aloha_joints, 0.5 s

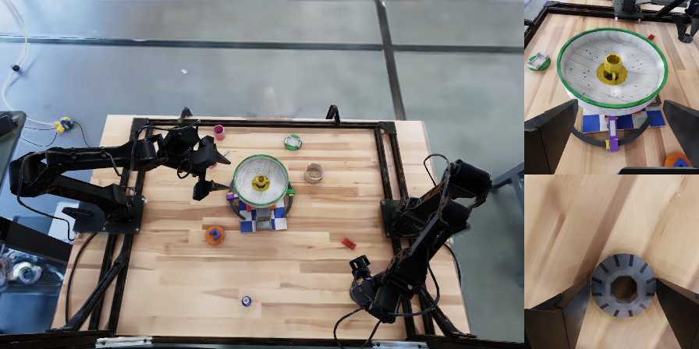R joints 61 92 40 -25 9 34, -233 -299 15, -12 23 -97, 91 42 -1, 58. L joints 22 68 41 -10 19 10, 76 112 183, -2 -81 -58, -100 -1 6, 79. Camera -314 6 1024, 42 0 -91, 1 -100 1
[0.393, 1.189, 0.714, -0.173, 0.331, 0.175, 0.99, 1.067, 1.598, 0.702, -0.438, 0.155, 0.597, 0.72]

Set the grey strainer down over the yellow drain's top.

[0.393, 1.189, 0.714, -0.173, 0.331, 0.175, 1.00, 1.030, 1.481, 0.771, -0.625, 0.148, 0.560, 0.22]
